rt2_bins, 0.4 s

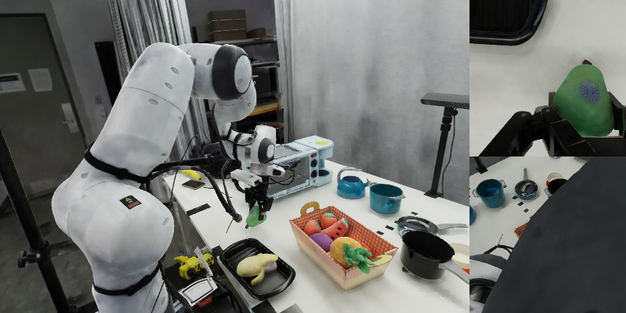R 453 336 64, -28 -4 -96, -14 99 0, 52. Camera 34 -410 614, 41 85 -33, 87 -47 -13

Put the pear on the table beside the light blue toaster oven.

0 128 128 124 128 128 128 218
